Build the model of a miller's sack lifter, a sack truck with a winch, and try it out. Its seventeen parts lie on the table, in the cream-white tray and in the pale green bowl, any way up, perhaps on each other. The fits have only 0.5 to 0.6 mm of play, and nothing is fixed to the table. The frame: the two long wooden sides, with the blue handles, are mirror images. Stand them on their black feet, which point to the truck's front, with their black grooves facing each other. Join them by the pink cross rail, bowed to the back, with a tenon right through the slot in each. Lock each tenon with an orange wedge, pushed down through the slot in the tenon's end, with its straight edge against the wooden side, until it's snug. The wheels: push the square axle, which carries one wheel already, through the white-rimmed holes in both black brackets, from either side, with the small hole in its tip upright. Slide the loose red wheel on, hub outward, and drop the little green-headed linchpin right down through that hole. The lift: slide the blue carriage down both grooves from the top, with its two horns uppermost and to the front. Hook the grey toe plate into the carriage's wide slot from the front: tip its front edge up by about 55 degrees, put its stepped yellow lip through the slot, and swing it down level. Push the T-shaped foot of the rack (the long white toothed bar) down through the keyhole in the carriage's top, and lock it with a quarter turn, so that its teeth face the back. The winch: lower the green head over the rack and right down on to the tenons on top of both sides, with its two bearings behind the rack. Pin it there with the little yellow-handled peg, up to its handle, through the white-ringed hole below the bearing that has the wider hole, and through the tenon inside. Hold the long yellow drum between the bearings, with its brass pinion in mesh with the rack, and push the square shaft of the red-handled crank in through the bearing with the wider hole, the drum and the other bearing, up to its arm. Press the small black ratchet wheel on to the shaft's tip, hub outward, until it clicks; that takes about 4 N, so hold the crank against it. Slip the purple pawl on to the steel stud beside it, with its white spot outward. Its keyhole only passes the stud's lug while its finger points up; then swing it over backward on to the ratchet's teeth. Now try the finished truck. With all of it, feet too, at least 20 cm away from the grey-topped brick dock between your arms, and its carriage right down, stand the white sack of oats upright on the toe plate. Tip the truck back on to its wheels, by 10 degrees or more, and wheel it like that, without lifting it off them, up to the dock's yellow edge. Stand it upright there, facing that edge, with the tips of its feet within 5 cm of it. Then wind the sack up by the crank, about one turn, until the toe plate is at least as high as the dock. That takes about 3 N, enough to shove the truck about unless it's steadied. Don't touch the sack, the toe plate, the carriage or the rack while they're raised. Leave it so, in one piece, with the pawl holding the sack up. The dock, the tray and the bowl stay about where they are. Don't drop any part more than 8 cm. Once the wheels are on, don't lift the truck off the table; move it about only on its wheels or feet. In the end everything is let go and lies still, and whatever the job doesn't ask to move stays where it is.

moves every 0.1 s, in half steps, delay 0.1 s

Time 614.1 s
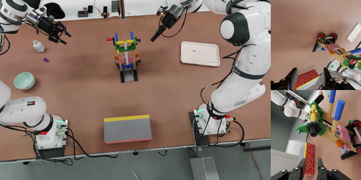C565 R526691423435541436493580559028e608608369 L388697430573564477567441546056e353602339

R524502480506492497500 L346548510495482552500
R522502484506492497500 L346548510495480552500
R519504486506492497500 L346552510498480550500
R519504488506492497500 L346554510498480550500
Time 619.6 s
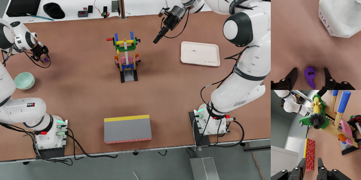C565 R529691420438544435492579561028e609606367 L314762440499600500558501582056e348617359

L498496496
L498496496
L500496496
L502496496
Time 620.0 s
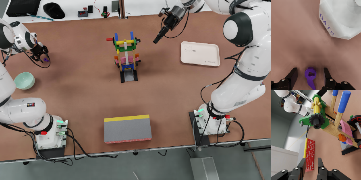C565 R529691420438544435492579561028e609606367 L313762440499600500558501582056e348617359

L502496498
L502496498
L502496498
L502496496
L502496496
L502496496
L502496496
L502496496
L502496496
L502498496
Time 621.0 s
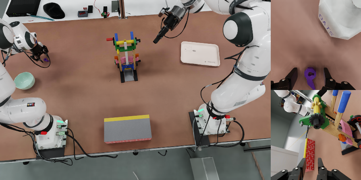C565 R529691420438544435492579561028e609606367 L313762440499600500558500581056e347617359

L503500494
L503500494500500500460
L503500494500500500460
L500500496500500500460
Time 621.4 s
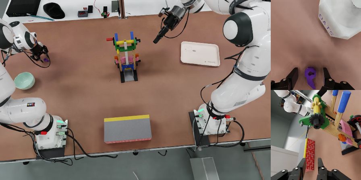C565 R529691420438544435492579561028e609606367 L314762440500600500558500581045e347617359

L500500498500500500464
L500500500502500500476
L500500502502500500476
L500500502502500500476
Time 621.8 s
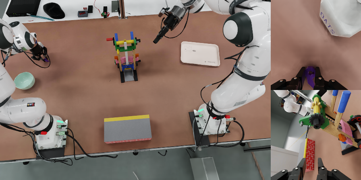C565 R529691420438544435492579561028e609606367 L314762439500600500558500582024e348616359

hold
hold
hold
hold
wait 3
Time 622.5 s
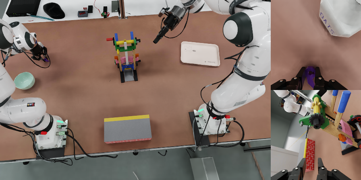C565 R529691420438544435492579561028e609606367 L314762439500600500558500582024e348616359

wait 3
L500492500
L500482500
L500466500
L500450498
L501444494
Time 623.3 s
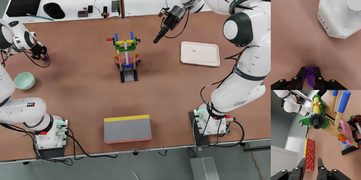C565 R529691420438544435492579561029e609606367 L314760440499600502558499582024e348615358

L499444490
L499460488
L495478486
L495492486494500501490
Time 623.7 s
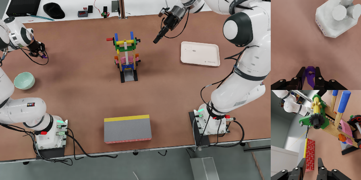C565 R529691420438544435492579561029e609606367 L314752441501600503558497582024e348612354

L495498488494500501490
L493500489494500501490
L493498491494500501490
L492498495
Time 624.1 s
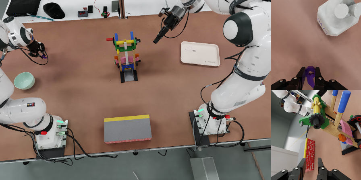C565 R529691420438544435492579561029e609606367 L314752440501600502557498582024e348612353

L496498500
L498496504
L497496506
L495498506
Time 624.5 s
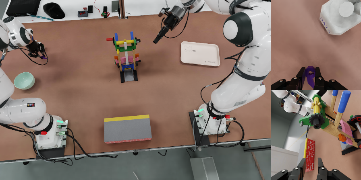C565 R529691420438544435492579561029e609606367 L314752439501600500557499582024e349612353

L496500504
L496502502
L496502500
L498504500
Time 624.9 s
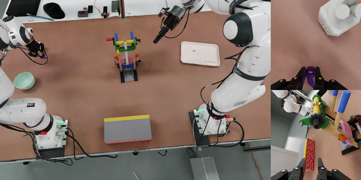C565 R529691420438544435492579561029e609606367 L314751439501600500558500581024e349612353

hold
hold
hold
hold
hold
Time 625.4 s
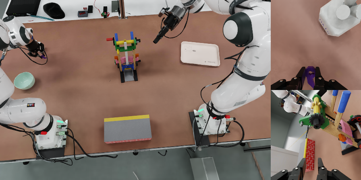C565 R529691420438544435492579561029e609606367 L314751439500600500558500582024e349612353

hold
hold
hold
hold
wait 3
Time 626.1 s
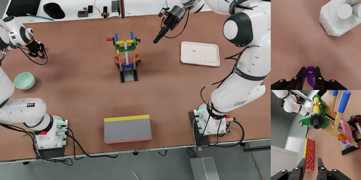C565 R529691420438544435492579561029e609606367 L314752439500600500558500582024e349612354

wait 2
R491496483498510496511 L529490491
R483490468497518492511 L558480477
R473482443495530486511 L596468458
R469474423496538480500 L626454439
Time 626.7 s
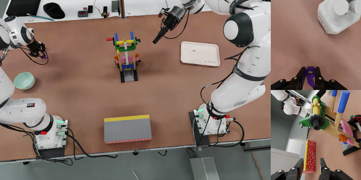C565 R528690419436543436496581558039e610605365 L317752439500600499557501582024e350611353

R468466405496544476500 L641444426
R471462395496546476500 L644436419
R475462393496548474500 L640436414
R479466394496548474500 L636438412
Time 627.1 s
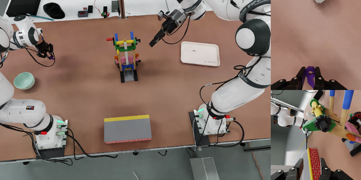C565 R521685408429546446516584552040e613598349 L336747433499600498557502582024e356605345

R481470398496548474500 L632440411504496496490
R481472400496548476500 L632442413501490494490
R479474404496548476500 L630444413497480488490
R478476406498548476500 L630444413491470483490
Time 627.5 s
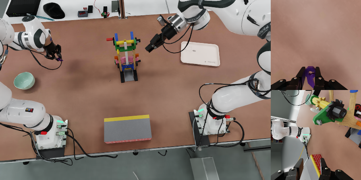C565 R515680394425553460537583541040e620594327 L357740424501600498555501584024e360599333

R474480409498548474500 L632444415488462479490
R472482411498548476500 L638444416488458475490
R465492419498548476500 L640446418488458473490
R461502424498548476500 L642446416486456473490
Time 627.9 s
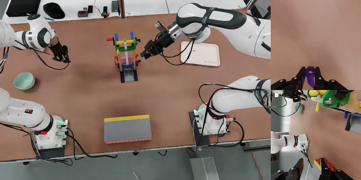C565 R509677380425562474556579526040e627596308 L375733415508599493539504592024e362596324

R457520446500544478500 L640446416486456473490
R455532464500540482500 L638444418486456473490
R459540484501528490500 L638444418488456473490
R462542497503516494500 L638444418488456473490
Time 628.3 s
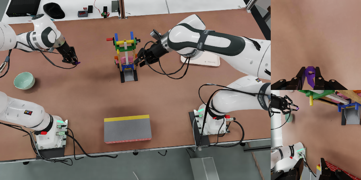C565 R501679370429570488569572510040e628599298 L396727406521597488519508598024e363595317

R473532508502508498500 L636444418486456473490
R481522512 L634444418486456473490
R485514515 L632446419486456473490
R487506513 L632446419486456475490
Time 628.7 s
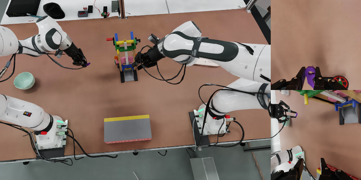C565 R499683369430571491571571506040e627599298 L417720397534593487498514599024e363594309

R487500511 L630446421488454475490
R487498511 L627446425488454475490
R485498507 L623448429490454475490
R488500503 L621448430490454475490
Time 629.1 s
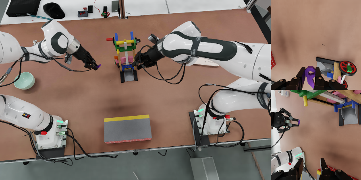C565 R498684370430571492571571506040e626598299 L438713387547588488479524595024e363593303

R492502501 L619450432490452475490
R496502502 L617450432488452475490
L614450434488452477490
L612450436488454477490
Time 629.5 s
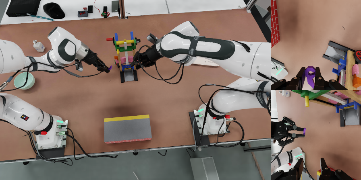C565 R497684371430571492570571507040e625598301 L459707378558581494462534586024e364594298

L610450440488454477490
L609448444488456477490
L596452454490460479490
L586460463490464481490
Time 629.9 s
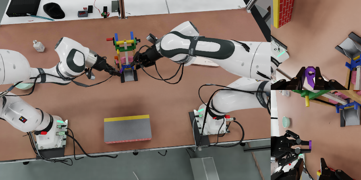C565 R497684371430571492570571507040e625598301 L477700368566575502449543574024e364594295

L554476481491474487490
L526492496495484491490
L507500507496490496490
L501504512498492496490
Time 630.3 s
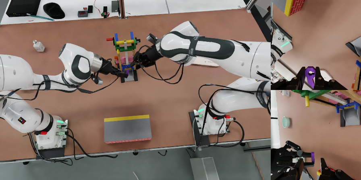C565 R497684371430571492570571507040e625598301 L486696363570572506444548568024e365594294

L499502510498492496490
L499500510498492496490
L499500506
hold
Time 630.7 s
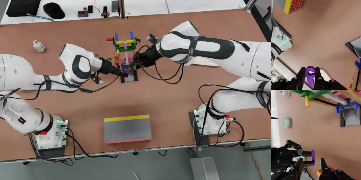C565 R497684371430571492570571507040e625598301 L486696364570571508443550565024e366594294

hold
hold
hold
hold
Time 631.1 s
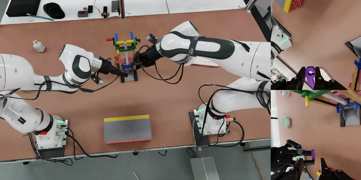C565 R497684371430571492570571507040e625598301 L486696364571570508442550565024e366594295

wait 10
R502502498
R502502498
R502502498
R492514495
R482524494
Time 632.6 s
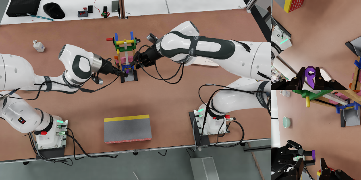C565 R497683371429570493570571507040e625598301 L486696364571570508443550565024e366594295

R472534494
R466542495
R466542497
R464542499
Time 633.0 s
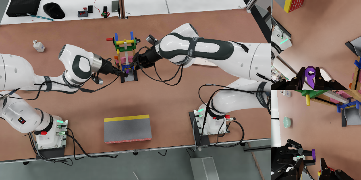C565 R495685370429570493570572507040e624598301 L486696364571570508443550565024e366594295

R464538503500498500500
R460532502
R461526505
R462526503
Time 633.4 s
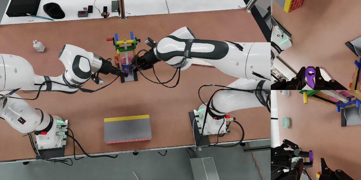C565 R494689369429570493570571508040e623597304 L486696364571570508443550565024e366594295

R462524503
R460526502
R462524503
R466522503
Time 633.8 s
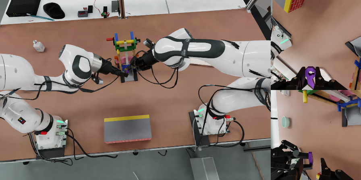C565 R492690369429570493569572508040e621596306 L486696364571570508443550565024e366594295

R470518503
R474514504
R474512504
R476512504
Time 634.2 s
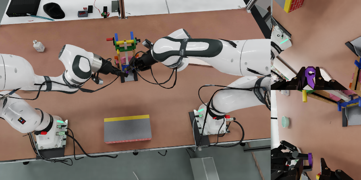C565 R491691369429570493569571508040e620596308 L486696364571570508443550565024e366594295

R478514502
R484514501
R490512501
R496506502
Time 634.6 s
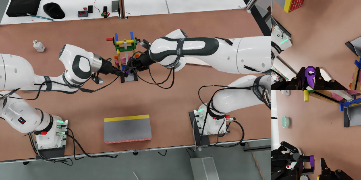C565 R488692369429570493569571508040e618596311 L486696364571570508443550565024e366594295

hold
R504496500
R506494499
R506496499
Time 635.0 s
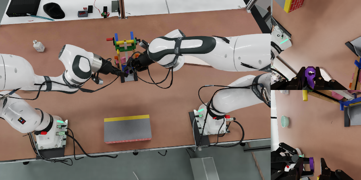C565 R487693370429570492570571508040e617595313 L486696364571570508443550565024e366594295

R506496499
R506496499
R506496499
R506496499
R506496499
R506496499
R506496499
R506498499
R506502499
R506504499
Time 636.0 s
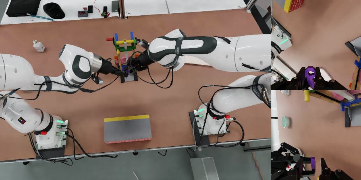C565 R487692370429570493569572508040e617595312 L486696364571570508443550565024e366594295

R504504498
hold
hold
R500500498498498500460
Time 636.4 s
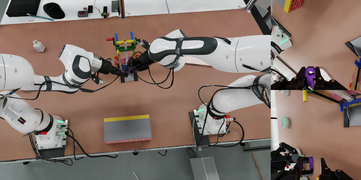C565 R488693370429570493570571508040e617595312 L486696364571570508443550565024e366594295

R498498498498498500460
R498498498498498500460
R500498498498500500475
R500498500498500500489
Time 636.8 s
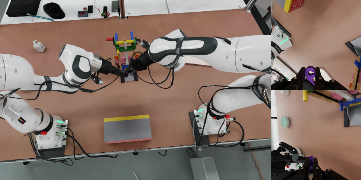C565 R488693369429570493570571508009e617595312 L486696364571570508443550565024e366594295

R500500500498500498492
R500500500498500498492
R500500500498500498492
hold
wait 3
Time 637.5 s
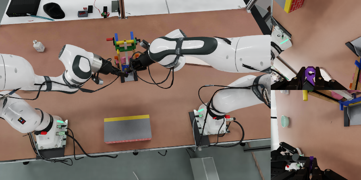C565 R488693369429570492570571508007e617595312 L486696364571570508443550565024e366594295

hold
hold
hold
hold
